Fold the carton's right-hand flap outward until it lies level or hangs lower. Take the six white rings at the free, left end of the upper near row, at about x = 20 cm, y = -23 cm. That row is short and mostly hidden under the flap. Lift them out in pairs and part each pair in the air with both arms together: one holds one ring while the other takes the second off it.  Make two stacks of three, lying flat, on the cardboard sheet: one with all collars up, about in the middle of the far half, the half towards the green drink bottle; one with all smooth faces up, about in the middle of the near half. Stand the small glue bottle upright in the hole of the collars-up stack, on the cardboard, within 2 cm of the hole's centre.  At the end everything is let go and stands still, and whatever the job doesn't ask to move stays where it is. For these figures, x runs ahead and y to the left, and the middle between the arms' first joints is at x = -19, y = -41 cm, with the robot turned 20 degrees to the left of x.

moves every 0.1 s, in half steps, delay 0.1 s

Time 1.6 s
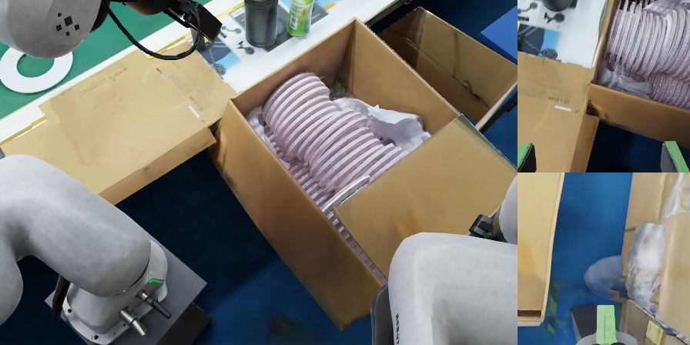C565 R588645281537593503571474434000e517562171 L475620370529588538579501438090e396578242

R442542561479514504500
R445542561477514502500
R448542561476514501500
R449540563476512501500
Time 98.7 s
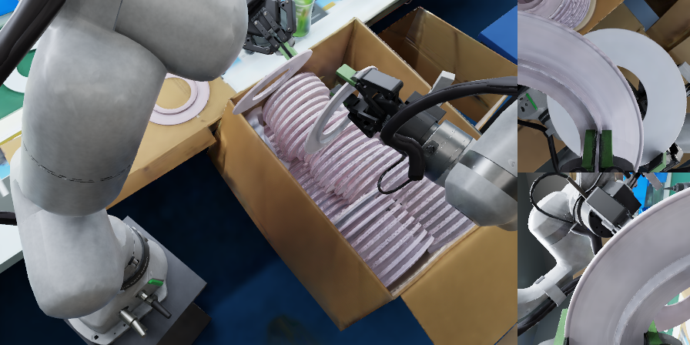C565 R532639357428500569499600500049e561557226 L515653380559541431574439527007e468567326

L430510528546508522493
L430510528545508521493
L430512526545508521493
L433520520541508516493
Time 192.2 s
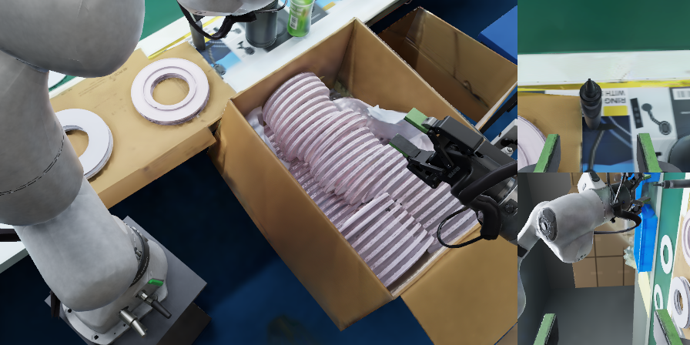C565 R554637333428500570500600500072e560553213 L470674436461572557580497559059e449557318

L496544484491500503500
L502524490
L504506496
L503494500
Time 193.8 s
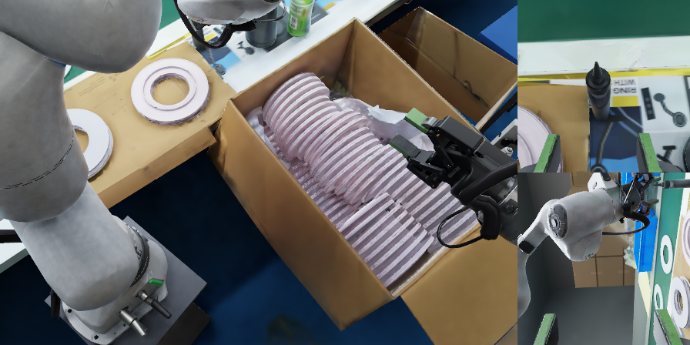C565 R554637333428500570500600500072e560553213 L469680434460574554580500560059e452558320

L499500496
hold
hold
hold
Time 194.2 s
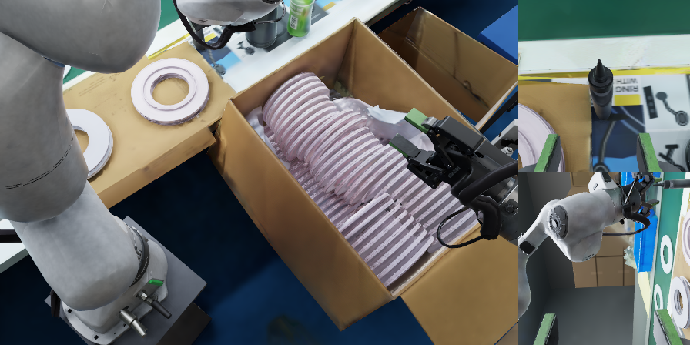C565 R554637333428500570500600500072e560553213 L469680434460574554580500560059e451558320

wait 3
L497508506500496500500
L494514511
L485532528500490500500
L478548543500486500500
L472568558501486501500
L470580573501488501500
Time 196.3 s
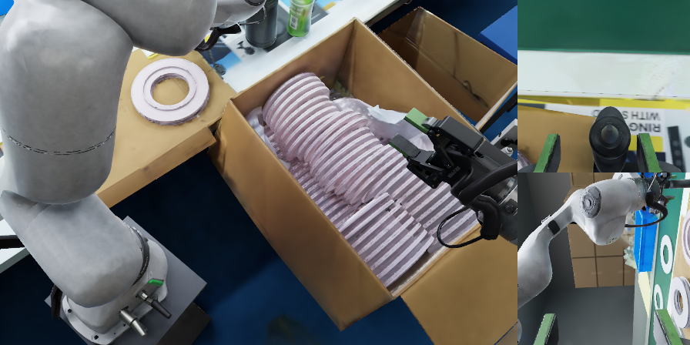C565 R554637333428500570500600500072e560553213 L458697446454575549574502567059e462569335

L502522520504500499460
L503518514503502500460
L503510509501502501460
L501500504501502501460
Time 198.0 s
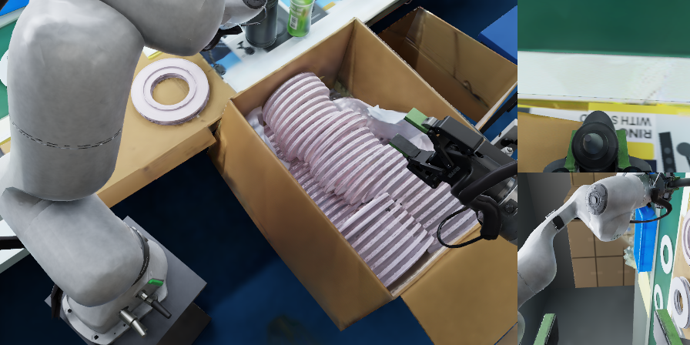C565 R554637333428500570500600500072e560553213 L459698450455574551574499567026e462571336

L492402483497504500490
L488404467496506501490
L476432437494512500490
L468458415493518501490
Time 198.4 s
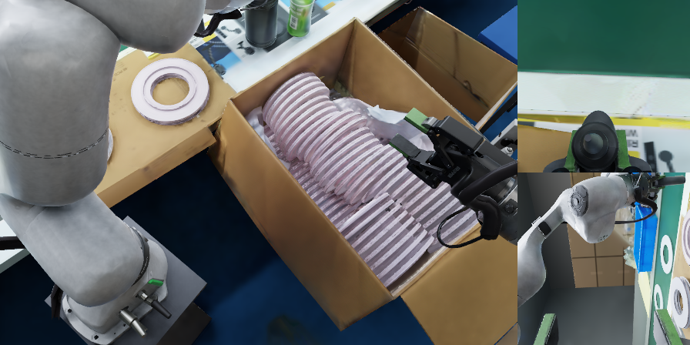C565 R554637333428500570500600500072e560553213 L459687450456573553576498565026e458566332

L461482399493522501490
L462492392493524498490
L467496391496524496490
L469496391496524496490
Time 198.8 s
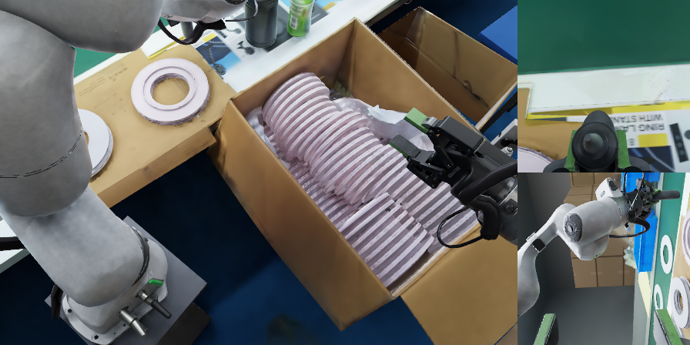C565 R554637333428500570500600500072e560553213 L452684438461572557584501555026e448559323

L471494392497524494490
L472492393497524494490
L474492398497522494490
L473492406497518494490
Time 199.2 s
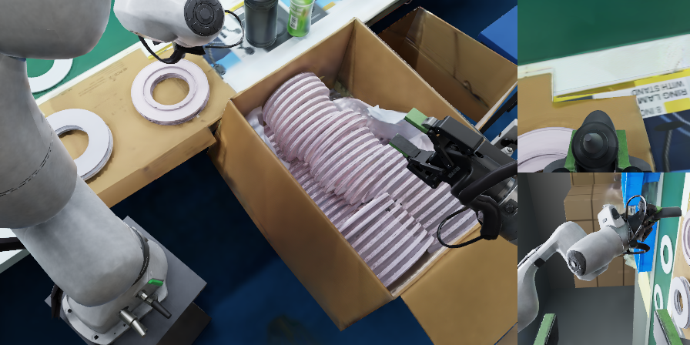C565 R554637333428500570500600500072e560553213 L448684426468573561589502545026e440555316

L479492423497514494490
L481494435497508494490
L484496446499504496490
L487498455
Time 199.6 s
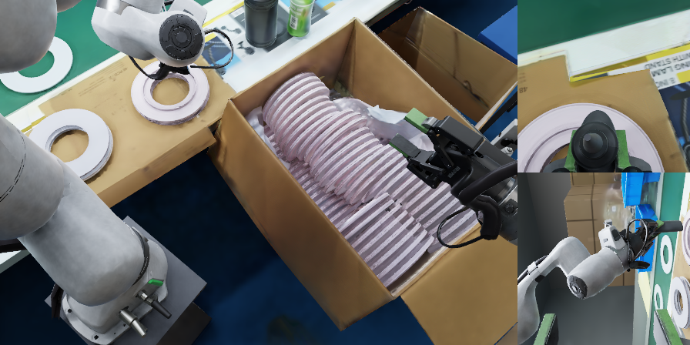C565 R554637333428500570500600500072e560553213 L445684416473574562592501538026e432552309

L487500460
L485498467
L485496473
L483494477
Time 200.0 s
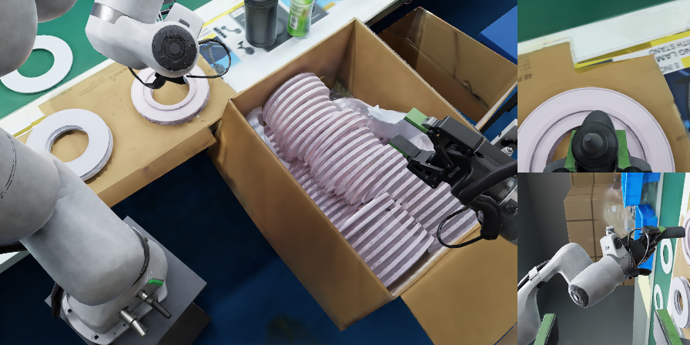C565 R554637333428500570500600500072e560553213 L445686411475574562593501537026e430552307

L483494477
L482494476
L485492479
L486490483
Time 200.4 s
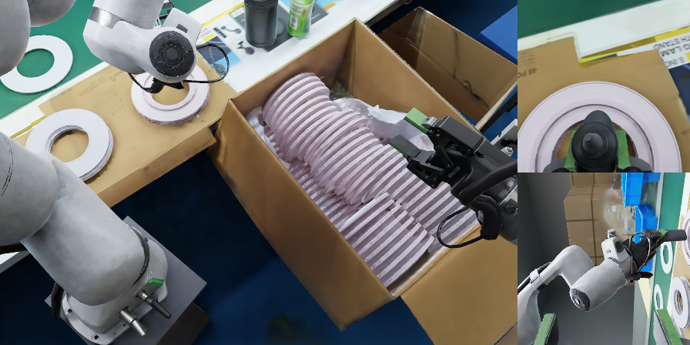C565 R554637333428500570500600500072e560553213 L444687409475574562593501537026e429552306

L489490488
L490488490
L489490491
L492490491
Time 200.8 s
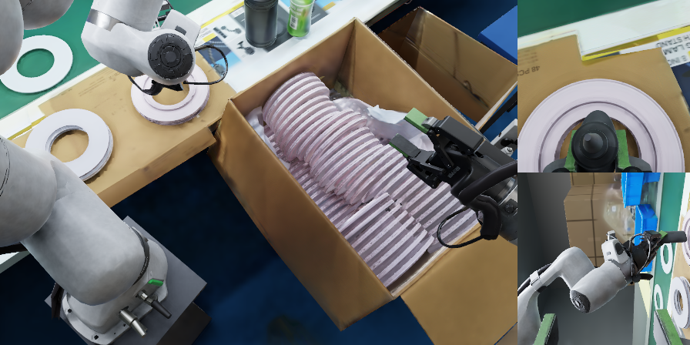C565 R554637333428500570500600500072e560553213 L443686408474574562593501538026e427552304

L496492493
L500496497
hold
hold
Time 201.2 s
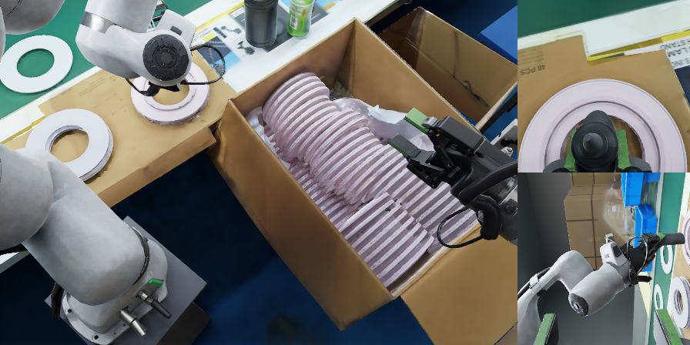C565 R554637333428500570500600500072e560553213 L442685407475574562592499539026e425551302

L503502503
L503502503
hold
hold
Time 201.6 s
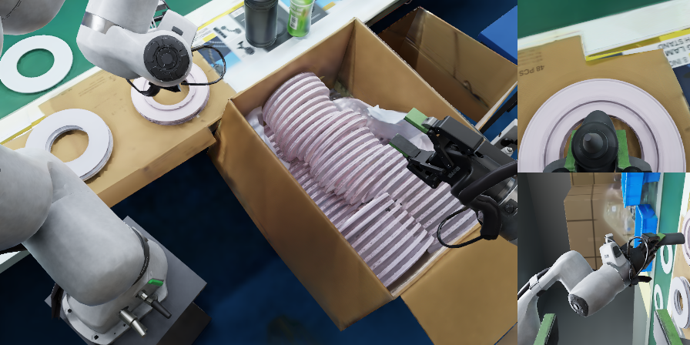C565 R554637333428500570500600500072e560553213 L442685407475574563593500538026e425551302

L497502503
L497502503
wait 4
L501508501
L503516503
L503534503
L504548504
L506546506
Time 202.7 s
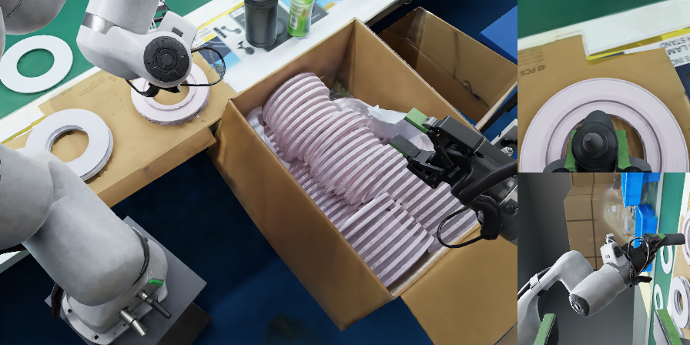C565 R554637333428500570500600500072e560553213 L442686407474574562593501538026e426551303

L507550507
L508546509
L508542509
L508538506
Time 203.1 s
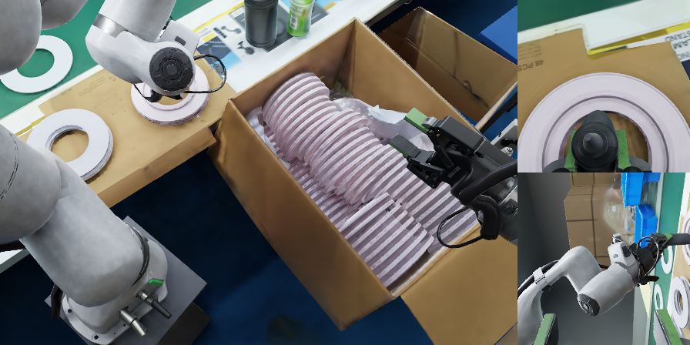C565 R554637333428500570500600500072e560553213 L442692407473573563593502538026e431552309

L508536506
L508534503
L508534503
L510530502
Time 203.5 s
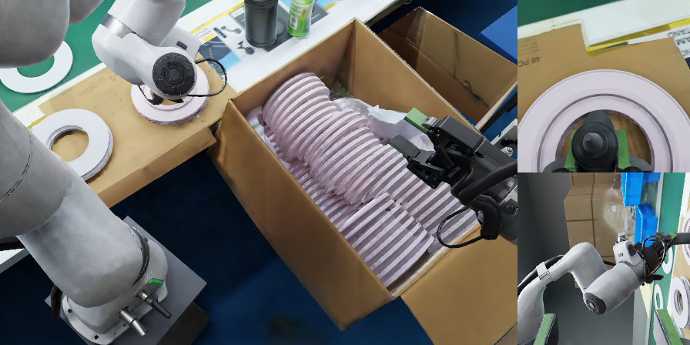C565 R554637333428500570500600500072e560553213 L441695407473573563592502538026e435553312

L510528502
L510522502
L510518502497502494490
L511516500497502494490
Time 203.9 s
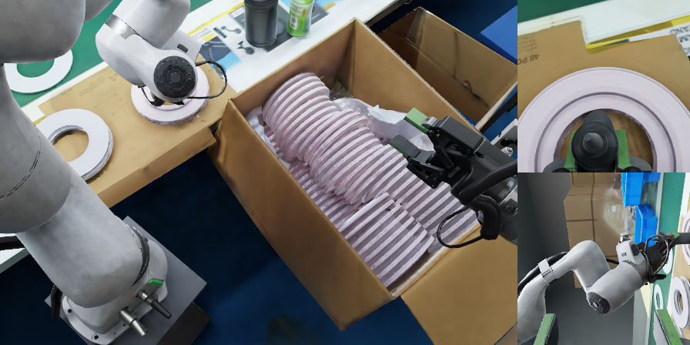C565 R554637333428500570500600500072e560553213 L441696408473573563592502538026e437554314

L510514499
L507514499
L504514499
L503510500
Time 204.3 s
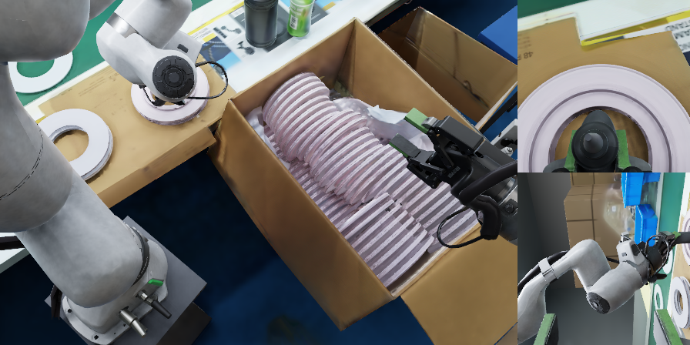C565 R554637333428500570500600500072e560553213 L443698408475574562593500537027e438554315

L501506501
hold
hold
hold
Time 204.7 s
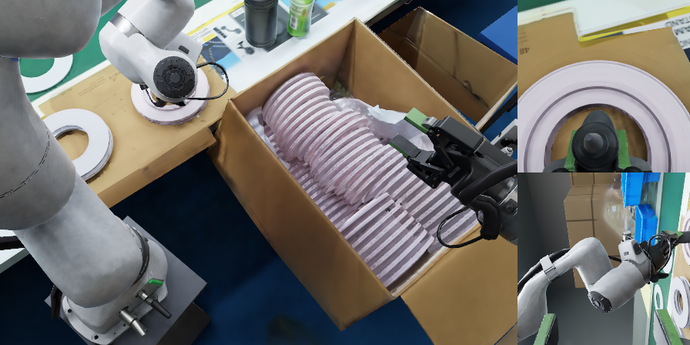C565 R554637333428500570500600500072e560553213 L443699408475574562593500537027e439554316

L499496499
L499496499
hold
L501496499
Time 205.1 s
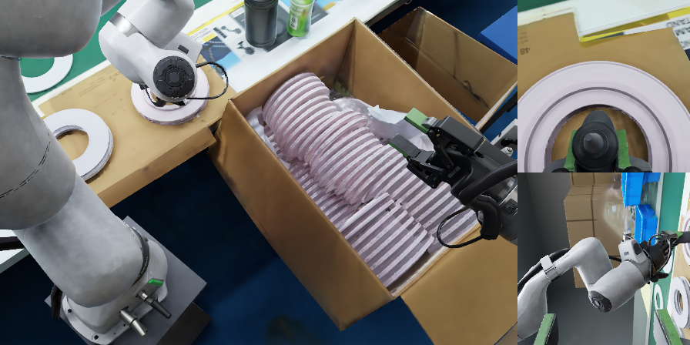C565 R554637333428500570500600500072e560553213 L443699408475575562593500537027e439555316

L501496499
L501496499
L500496497
L499496499503500500539
L499496499503500500539
L499496499501500499539
L499496499501500499529
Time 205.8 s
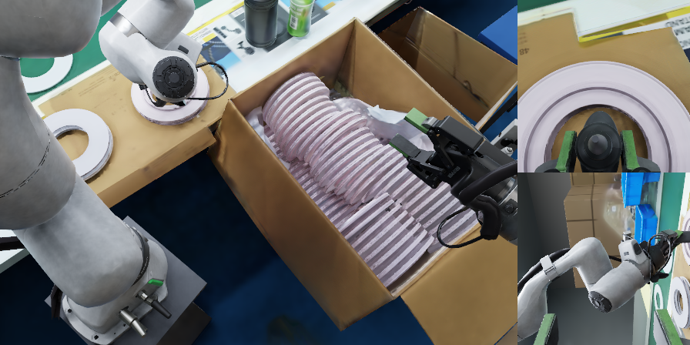C565 R554637333428500570500600500072e560553213 L443699408475574562593500537043e439555316

L499496499500500500516
hold
hold
L499502496
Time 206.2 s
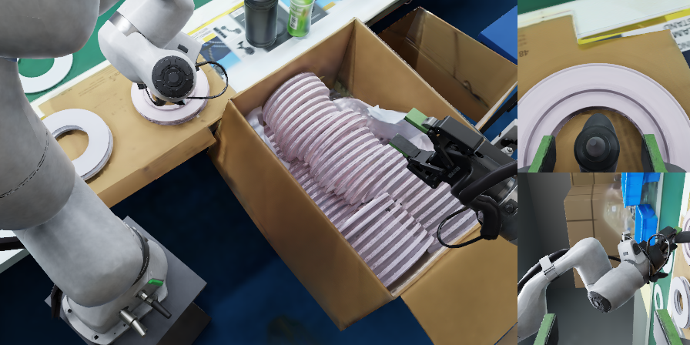C565 R554637333428500570500600500072e560553213 L443698408476574562593500537066e439554316

L499502496
L499502496
L499502496
L499502496
hold
L503492492
L506484486
L512460469
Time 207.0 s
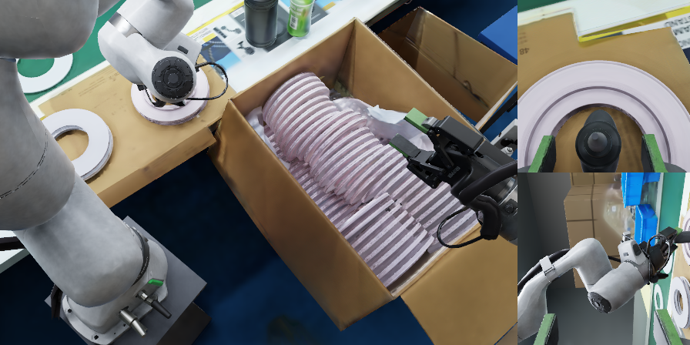C565 R554637333428500570500600500072e560553213 L443698407476575562593500537066e438554315

L516440456
L522412445
L527392435
L525376434
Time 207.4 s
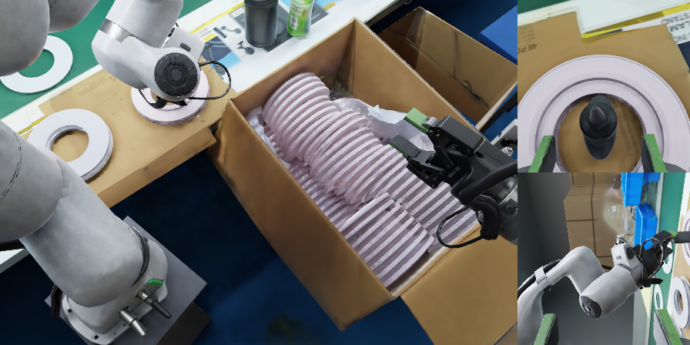C565 R554637333428500570500600500072e560553213 L446690402474575561593502537066e427552303

L520368434
L511388445
L506412455
L502448470
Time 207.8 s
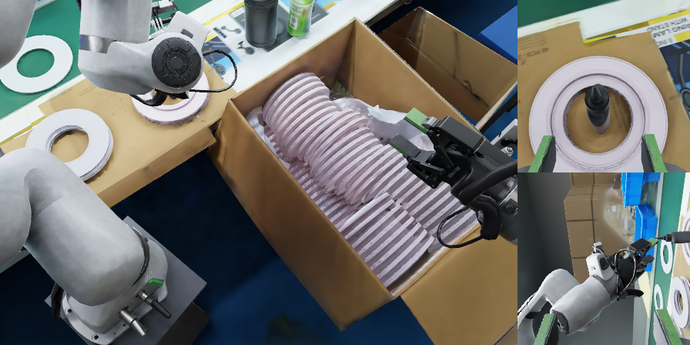C565 R554637333428500570500600500072e560553213 L449674395475574562593501536066e411554285

L500478483
L500494492
hold
hold
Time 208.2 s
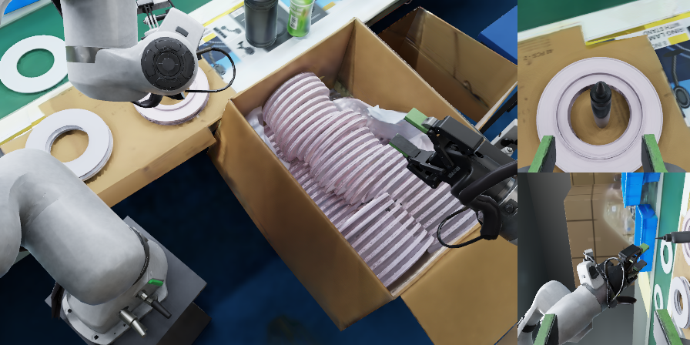C565 R554637333428500570500600500072e560553213 L449670392476574563593499536066e404557275

hold
L501500504
L500498506
L500498506
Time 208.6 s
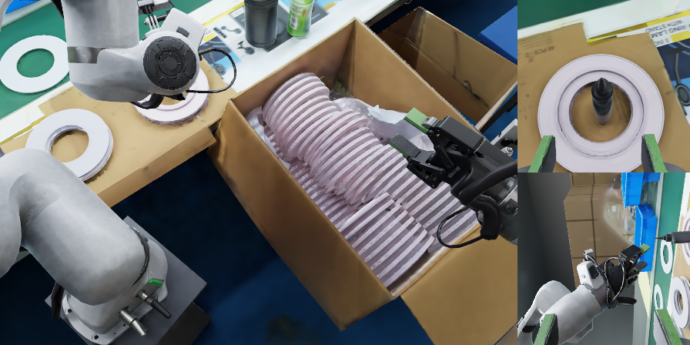C565 R554637333428500570500600500072e560553213 L449670391476574562593500537066e404557275

L500498508
L500500508
L500500506
L500504503
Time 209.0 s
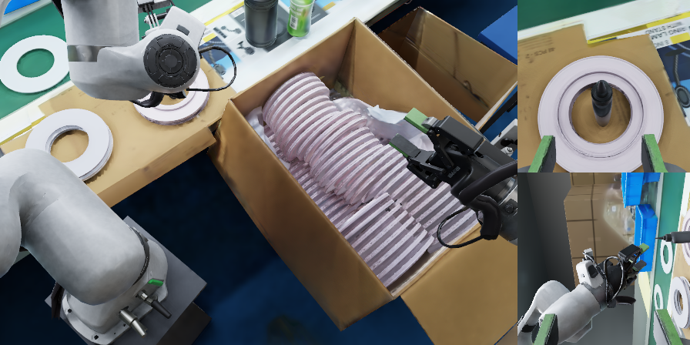C565 R554637333428500570500600500072e560553213 L449669392475574562593500537066e404557275

L500504503
L500506503
L501504501
hold
hold
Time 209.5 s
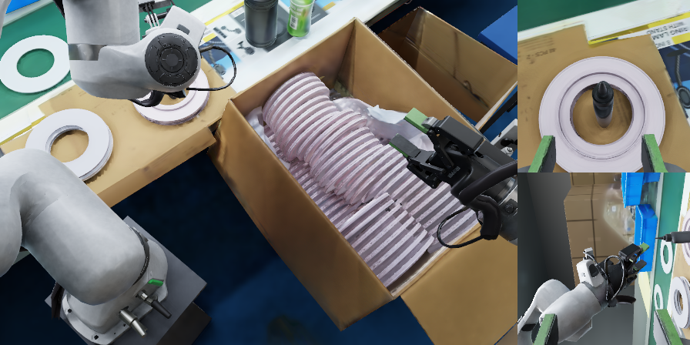C565 R554637333428500570500600500072e560553213 L449670392475574562593501537066e405557276

hold
hold
hold
hold
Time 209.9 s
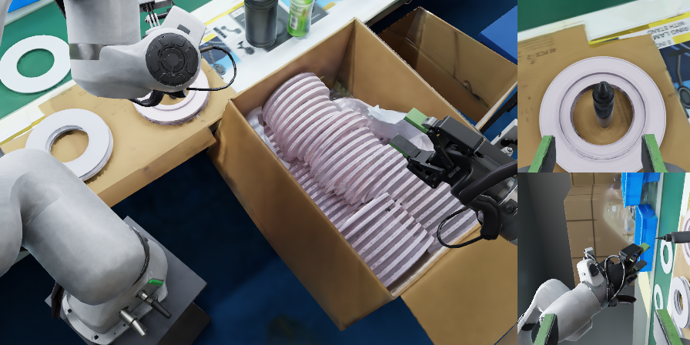C565 R554637333428500570500600500072e560553213 L449670392475574562593501537066e405557276

hold
hold
hold
hold
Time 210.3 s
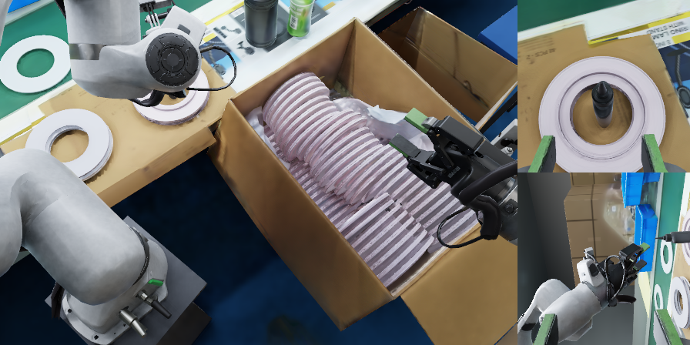C565 R554637333428500570500600500072e560553213 L449670392475574562593501537066e405557276

hold
hold
hold
hold
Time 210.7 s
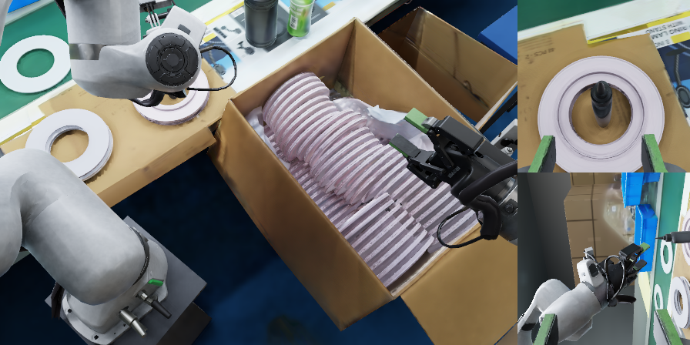C565 R554637333428500570500600500072e560553213 L449670392475574562593501537066e405557276

done
